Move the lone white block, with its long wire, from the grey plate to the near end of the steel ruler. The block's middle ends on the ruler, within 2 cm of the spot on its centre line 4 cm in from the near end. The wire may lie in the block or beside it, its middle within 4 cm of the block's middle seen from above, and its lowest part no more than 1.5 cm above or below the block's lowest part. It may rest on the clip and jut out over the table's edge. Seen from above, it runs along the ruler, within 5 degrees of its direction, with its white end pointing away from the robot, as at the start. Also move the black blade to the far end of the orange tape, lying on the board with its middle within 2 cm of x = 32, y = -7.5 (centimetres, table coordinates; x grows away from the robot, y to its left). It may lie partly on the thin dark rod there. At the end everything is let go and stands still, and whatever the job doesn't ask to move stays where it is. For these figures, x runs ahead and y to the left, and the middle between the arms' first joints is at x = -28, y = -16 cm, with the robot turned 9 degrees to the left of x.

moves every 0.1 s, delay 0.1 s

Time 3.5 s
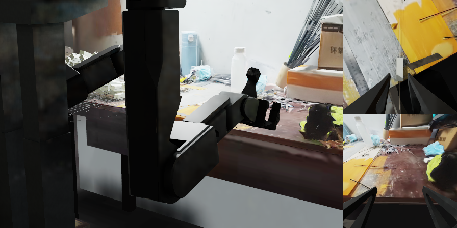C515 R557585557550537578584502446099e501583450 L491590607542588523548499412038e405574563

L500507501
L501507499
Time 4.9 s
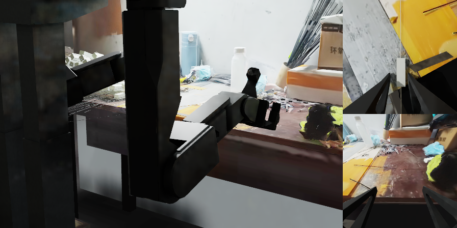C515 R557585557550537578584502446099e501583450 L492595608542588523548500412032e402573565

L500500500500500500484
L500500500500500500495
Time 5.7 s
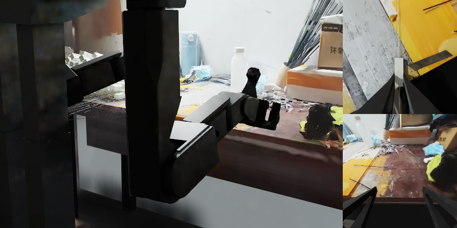C515 R557585557550537578584502446099e501583450 L491594607540589521548499412015e402572566

L504471503503500497500e499492513
L503483503502500497500e497494510
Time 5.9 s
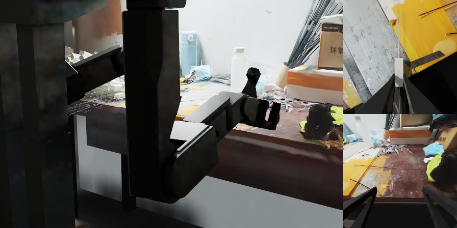C515 R557585557550537578584502446099e501583450 L492589607541589521548499412015e402572567

L499494500
L501497497
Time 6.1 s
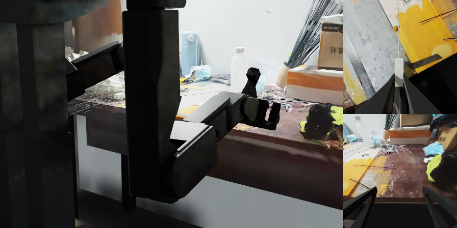C515 R557585557550537578584502446099e501583450 L491587609541588523549500413015e402570569

L502497496
L502497496
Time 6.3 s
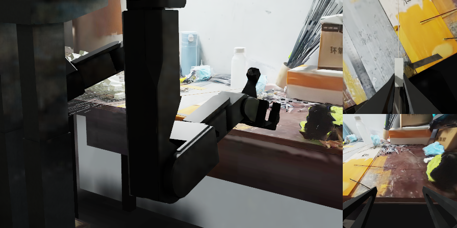C515 R557585557550537578584502446099e501583450 L491587609541588523549500413015e402570569

L501497496
L501497498
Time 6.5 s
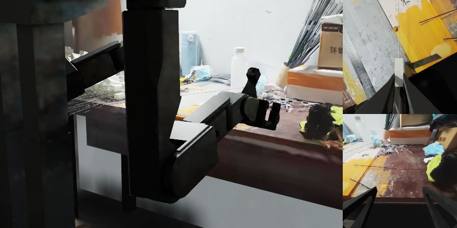C515 R557585557550537578584502446099e501583450 L492586609542588523548500412015e402570569

hold
hold
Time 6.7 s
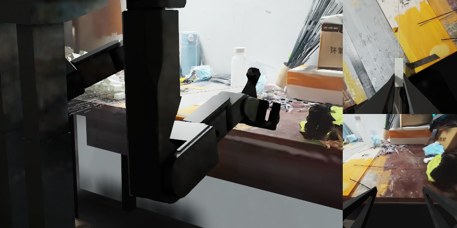C515 R557585557550537578584502446099e501583450 L492586608542588523548500412015e402570569

hold
R495499504498496500500 L493501504500495500500
R489499509496492499500 L486502508500491500500
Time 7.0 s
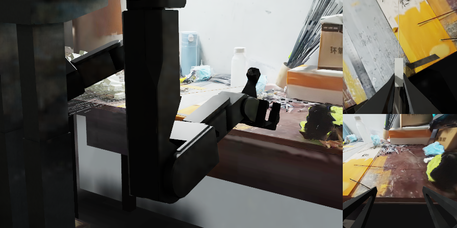C515 R557586557549538578584501446099e501583450 L492585608542588523549500413015e402570569

R484496514494487498492 L476505514500486500500
R483492518493484497492 L469505520500481500500e483500497
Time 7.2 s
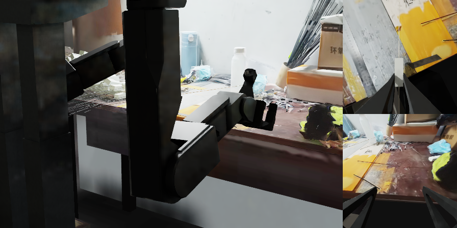C515 R553587559544542580588500452098e503583451 L490586609541588525554499416015e401571568

R483489519493483496490 L466504523501480500500e482499499
R482490519493483497495 L465503524502482502500
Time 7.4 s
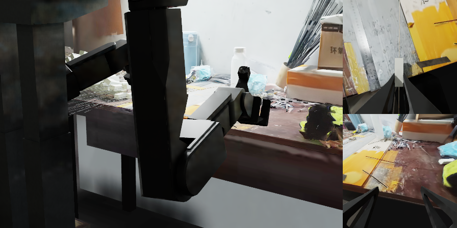C515 R549586562535546582593497462090e507582451 L484587613538588530565498424015e398571567

R481492518493483497492 L469505518500482501500
R482492518492483497494 L470505519500481500500
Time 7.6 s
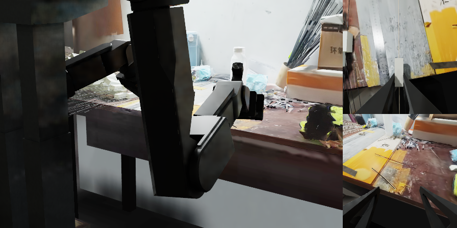C515 R545585566525550583596494474085e512581453 L477588617532588536574500433015e395571567

R482494518492483497491 L479512514500487499500
R483495518493483497494 L488520508499494500500e492500497
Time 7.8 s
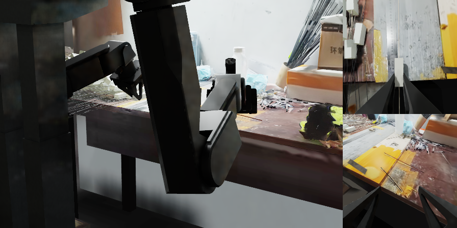C515 R540583570515554582599492487080e517580457 L473589620529587540581500441015e394572565

R483499517492484497492 L493522502498497501500e493499500
R485501516491485497495 L493519502498498503500
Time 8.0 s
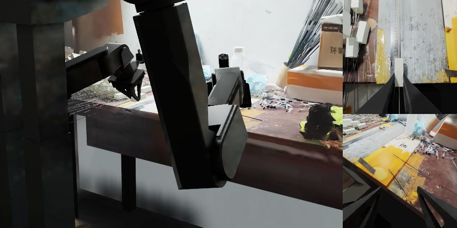C515 R535583573506558581599490500074e522579461 L472591621529586541583499444015e393572565

R485500517492485498492 L494513502499498502500
R487501516492485497494 L495511501
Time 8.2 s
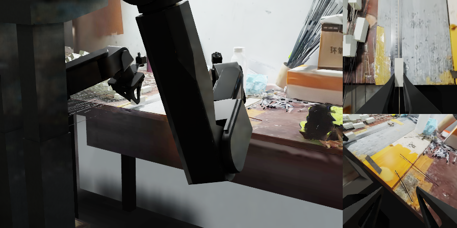C515 R531582576498563578599489512070e526577465 L471592622528587541583499444015e393572565

R485503516491484497491 L495510500498499502525
R483504517490483498494 L496509500498499502525e495496506
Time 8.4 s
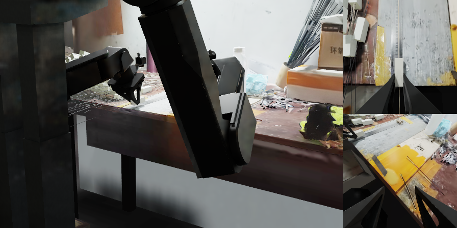C515 R527582580490567573597489524064e530575470 L471593622528586541583499444019e392572565

R482506519490483498492 L496500501499499502517e495493510
R481507521491483497495 L494491503500500503500
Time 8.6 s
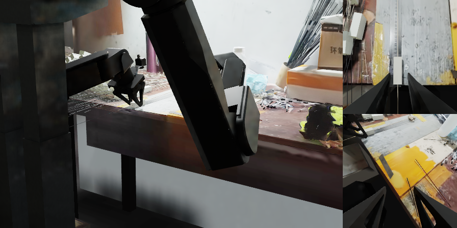C515 R523583583482572567593489536059e534572476 L471594620528587540583498445038e392571565

R478509521490483498491 L496476504500499500505
R476509521491484499494 L500466502502500499505
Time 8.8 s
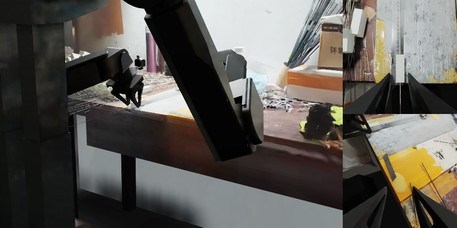C515 R520584586477577559587490548054e538569483 L469594620525589538583500445040e391570567

R483505516495490500500 L502471503503500498500
R485506512495491501495 L499475502503500498517e494488515
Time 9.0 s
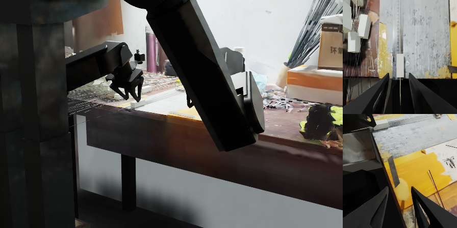C515 R516585589472580553582491557049e539566489 L470588620526589538583500444043e391569568

R485507511494490500495 L496479497501499499517e490487516
R484506514494490499500 L496477498502501500509
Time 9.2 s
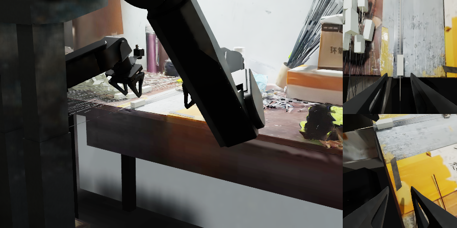C515 R514587590469582548578494562046e540564493 L469585620525589539584500446054e390568570

R487500512497494501500e506487519 L501482499
R490502508497495501494e507487515 L503490499
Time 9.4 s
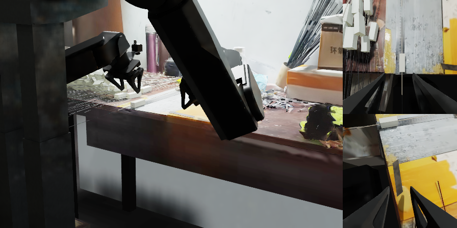C515 R511587593466583543574496567044e540562498 L468582619525588539584501445059e388566573

R494505505497494499494 L501496500e494490512
R496504506497495499500 L501496501e493487514
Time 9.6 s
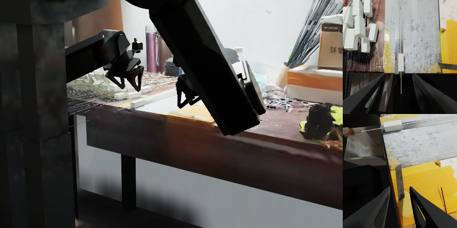C515 R509588594464584540571497570040e541560500 L468581619526588539584500445059e388565574

R495503506497496499500 L499494503
R491501507497496500500 L501494502
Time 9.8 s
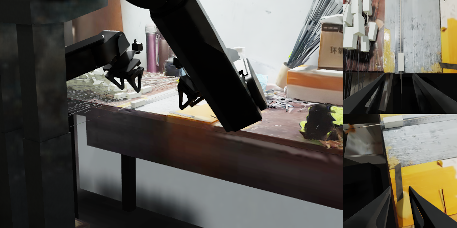C515 R509589594464585538569498572039e542558502 L468581619525588539583501445059e387563576

R488500508498495501500 L502497500
R489500508498495500500e503488515 L502498500e495487514
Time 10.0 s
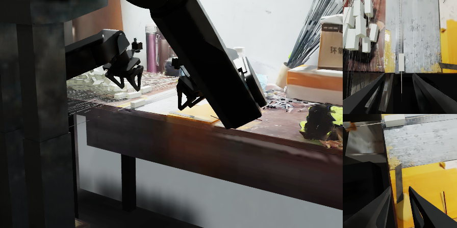C515 R508589595463586535567499574039e542557504 L468581619526588540583501444059e387563576

R493500506499497500500e504490510 Le495487514
R498500503 L497498502
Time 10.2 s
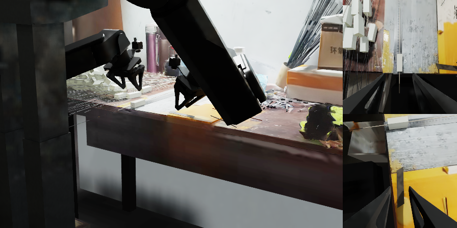C515 R506589596462586533565500576039e542555507 L469580619527588539584499445059e387562578

L497502500
L499502499
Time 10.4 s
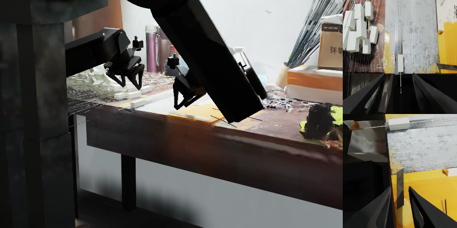C515 R505589597462587532564500577039e542554508 L469580619526588540583501444059e386560579

L499502499
L499502499
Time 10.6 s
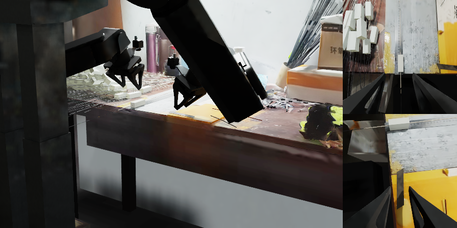C515 R505589597462587532564500577039e542554508 L468580620526588540583500445059e386560579

hold
hold
